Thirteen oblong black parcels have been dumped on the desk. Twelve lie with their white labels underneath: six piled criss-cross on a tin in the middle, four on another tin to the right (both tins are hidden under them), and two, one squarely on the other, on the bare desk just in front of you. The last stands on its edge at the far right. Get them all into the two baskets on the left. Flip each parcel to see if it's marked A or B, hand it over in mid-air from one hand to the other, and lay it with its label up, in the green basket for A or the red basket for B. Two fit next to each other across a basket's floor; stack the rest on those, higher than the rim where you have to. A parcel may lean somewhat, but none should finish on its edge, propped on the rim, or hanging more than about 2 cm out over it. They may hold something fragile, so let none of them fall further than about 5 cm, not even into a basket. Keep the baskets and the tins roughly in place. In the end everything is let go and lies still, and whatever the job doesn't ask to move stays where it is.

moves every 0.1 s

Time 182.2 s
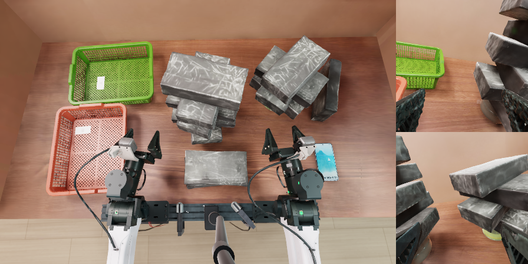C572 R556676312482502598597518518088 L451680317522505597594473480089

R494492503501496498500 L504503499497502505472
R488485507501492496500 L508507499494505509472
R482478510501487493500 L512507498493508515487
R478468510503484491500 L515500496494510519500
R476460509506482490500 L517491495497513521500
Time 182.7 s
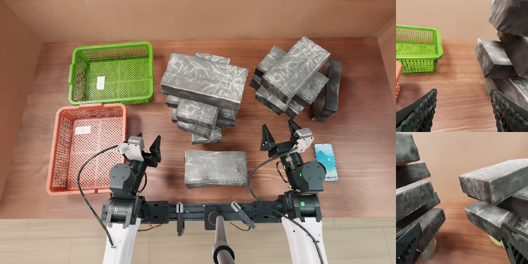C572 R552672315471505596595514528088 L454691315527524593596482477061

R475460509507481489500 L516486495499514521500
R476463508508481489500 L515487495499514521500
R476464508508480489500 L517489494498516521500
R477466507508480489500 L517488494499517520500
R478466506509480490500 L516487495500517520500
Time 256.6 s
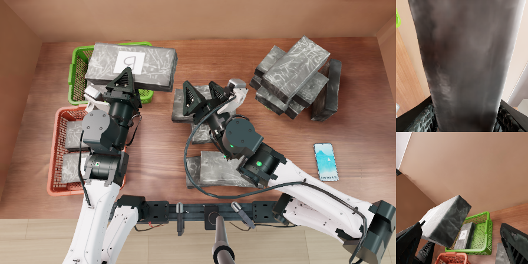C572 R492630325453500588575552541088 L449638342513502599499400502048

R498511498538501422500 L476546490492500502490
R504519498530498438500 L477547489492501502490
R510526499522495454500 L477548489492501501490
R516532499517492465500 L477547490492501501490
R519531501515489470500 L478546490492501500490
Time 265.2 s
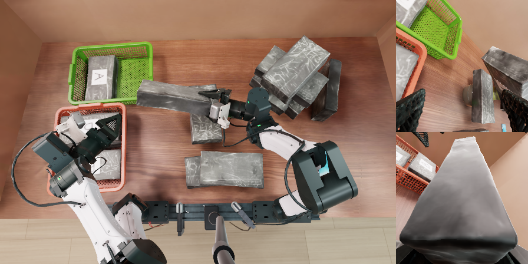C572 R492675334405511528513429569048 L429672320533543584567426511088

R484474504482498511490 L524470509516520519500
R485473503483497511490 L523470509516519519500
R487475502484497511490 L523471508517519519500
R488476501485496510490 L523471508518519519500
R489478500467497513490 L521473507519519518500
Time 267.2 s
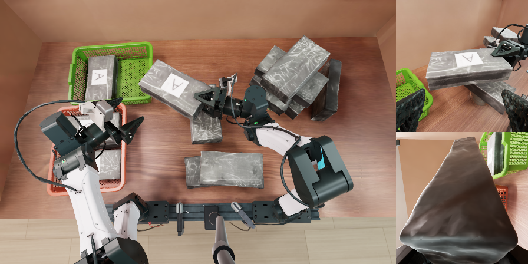C572 R490671334402502522503600503048 L450657325570519569571492430088

R491477501498499505490 L502488502505503503500
R491477501502499505490 L502489502504502502500
R492477501504499504490 L502490502503502502500
R494481501505499503490 L502492501
R497487501504500502490 L502495501
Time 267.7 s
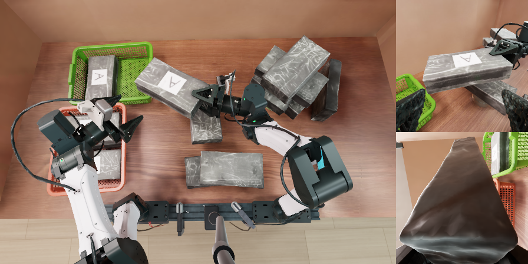C572 R488667334402499520499600500048 L450654325571518568570496429088

R499491500503501501490 L502499501
R500494500 L501500500
R500495500
R501495500
R501495500
R501495500
R501496500
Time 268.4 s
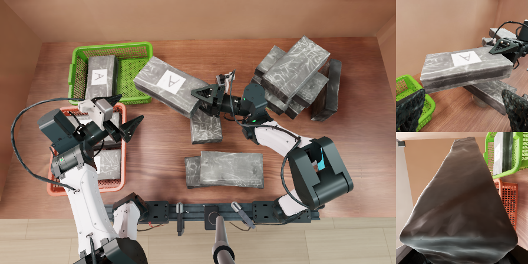C572 R487665334402498520499600501048 L450654325571518568569496428088

hold
hold
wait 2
L500500500516503516500
L500500500532507533500
L500500500545511546500
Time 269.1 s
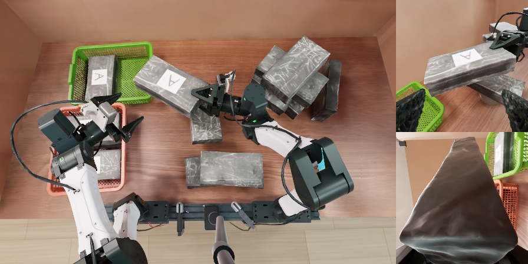C572 R488665334402498521499600502048 L450654325571518568565519427088

L500501500552512554500
L500501500556513557500
L500501500557513558500
L502506504545511543500
L505512508532508528500
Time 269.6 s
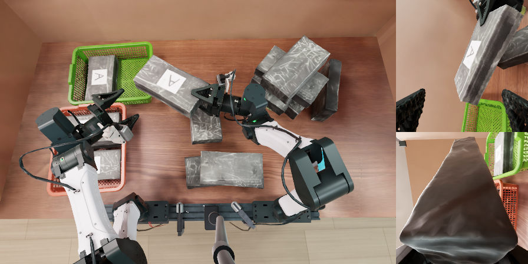C572 R488665334402498521499600502048 L450652327570517569517590460088

L508522511519507513500
L509533512509506504500
L509536512504505500500
L510535511503505498500
L510534510501504497500
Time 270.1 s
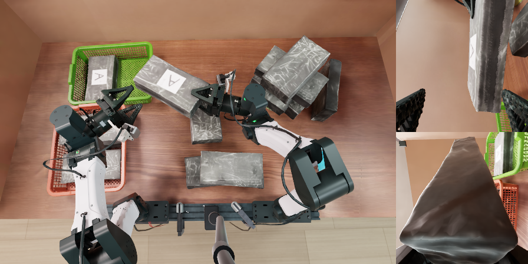C572 R488665334402498521499600502048 L453656333575508566500599488088

L509535510499504495500
L509534510499503495500
L509534509498503495500
L512530510495502494500
L515526511494501495500
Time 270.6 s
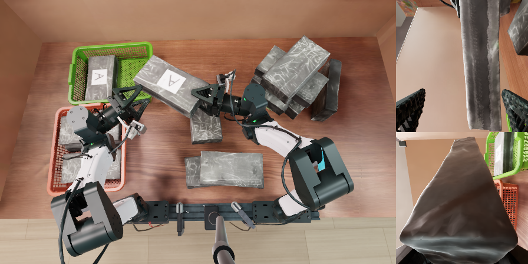C572 R488665334402498521499600502048 L458662339580501560498600500088

L517521513493499495500
L516517514493497496500
L511513513493495496500
L507509513495494497500
L504506512496494497500
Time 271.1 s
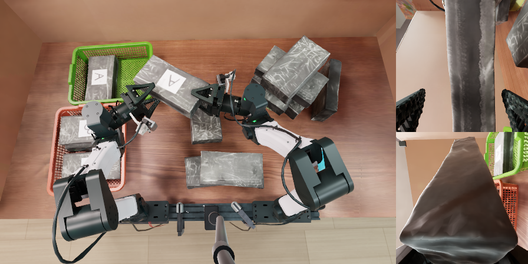C572 R488665334402498521499600502048 L466666342582502558500600497088

L504504512496495498500
L503503512496495498500
L502502512497495498500
L502503511497495498500
L502503511497495498500
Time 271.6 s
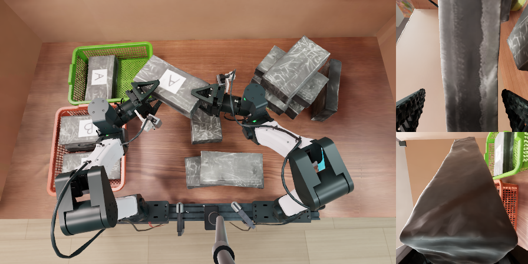C572 R488665334402498521499600502048 L469667345581502558501600496088

L500501510498495498500
L498502508498495498460
L496502506498496498460
L497502505497496498460
R499503501 L497501505498496498460
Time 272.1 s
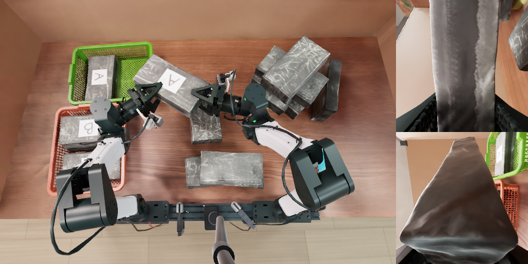C572 R488664334402498521498600503048 L470667346581502559501600495048

R499504501 L497500504498496498460
R499503501 L497501504498496498460
R499503500 L497501504498496499460
R499503500 L497501504498497499490
R499504500 L497501503498497499490
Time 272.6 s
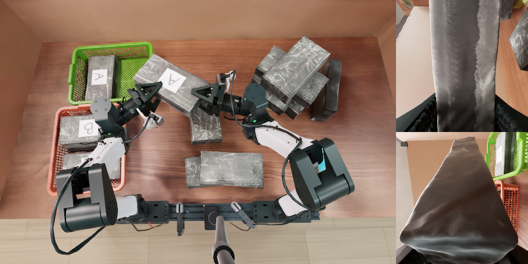C572 R488664334402498521498600503048 L470667346580502560501600495047

R499504500 L497501503498497499490
R499504500 L497501502
R499504500 L497501502
R500503500 L497501501
R499503500 L497501501
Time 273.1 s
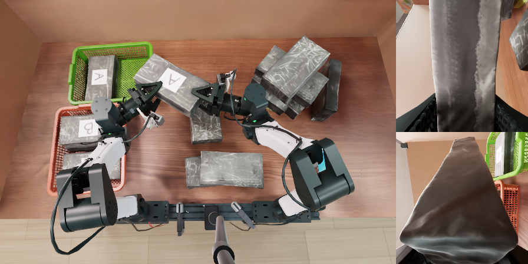C572 R488664335402498522498600502048 L470667347580502560502600494047

R499503500 L497501501
R499503500
R500503499
R500502499
R500503499
R500502499
R500502499
R500502499
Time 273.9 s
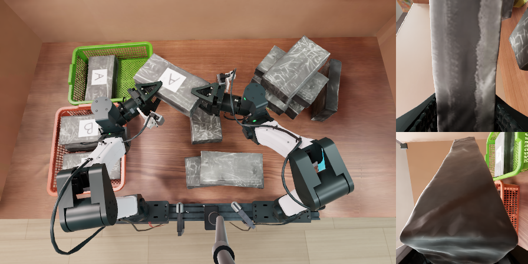C572 R488664335402498522498600501048 L470667347579502561502600494047

R500502499501499500540
R500502499501499500540
R500501499500499500531
R501499500497500501500 L506499493503506502490
R501498501496501501500 L508499491503507502490
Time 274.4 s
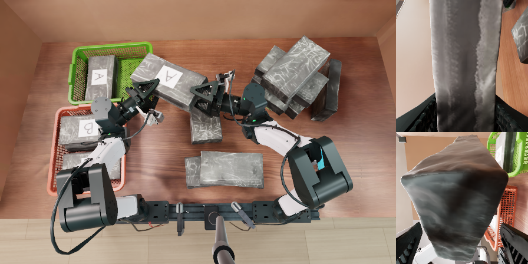C572 R487665334402498520500600507087 L467668349575503566504600491047

R501498501495501501500 L508499491503507502490
R501498501496501501500 L507499492503506502490
R509499499497501501500 L498499499502504502490
R516499498 L489500505502502501490
R525499494 L481502514500496501490
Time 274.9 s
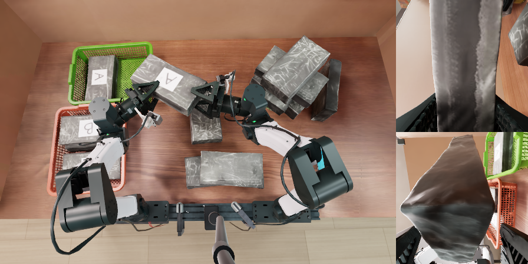C572 R489666334402499520499600502087 L467668348578503563503600492047

R532497493 L478503521499491502490
R536494489501503501500 L477503527498485503490
R537495484501504501500 L475502532498478504490
R539497480501506500500 L473502534498474504490
R541498479501509500500 L473500534498472504490
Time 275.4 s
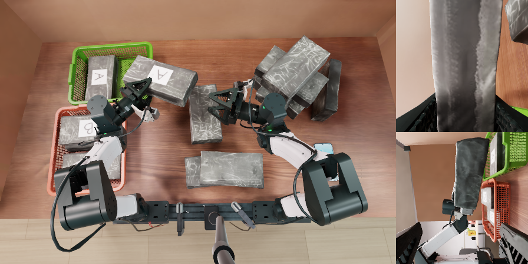C572 R503666328403498526499600502087 L458674355564511576502599484047

R530499485501507500500 L479496528500478503490
R530500486501508500500 L482494526500478503490
R535504485500510500500 L481495526499477502490
R530502487500509500500 L484493523499481502490
R531501488500510500500 L482492523499479501490
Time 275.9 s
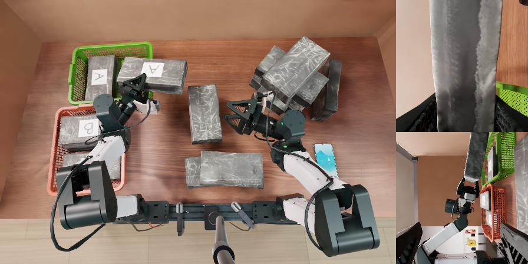C572 R514666322407497537499600504087 L451679362542518589503598479047

R535504487499512500500 L481491525499477500490
R530504490499510500500 L485488522500481500490
R531503490500511500500 L483489523500479499490
R536505491499513500500 L481492525499476499490
R540505490499516500500 L480494527497472498490
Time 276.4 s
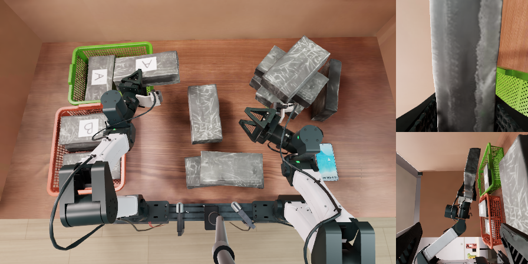C572 R528666318415498552499600503087 L445680367520524595506597475047

R539504492500516500500 L478497527496470497490
R537505494500517500500 L476496525497469497490
R535506497499517500500 L476494524498468497490
R533506499499517500500 L477493522499468496490
R532506502500517500500 L478492521499467496490
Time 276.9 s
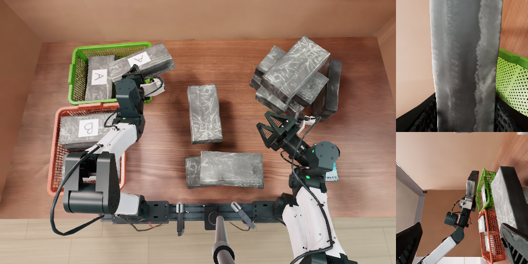C572 R542667316428497569500600504087 L438685374489534593516593468047

R531507504500518500500 L478492519500467496490
R530507507499519500500 L479491518501467495490
R529507509498521501500 L480490516502467495490
R530506510499522500500 L482490514502467495490
R530507511499523500500 L484489513503467495490
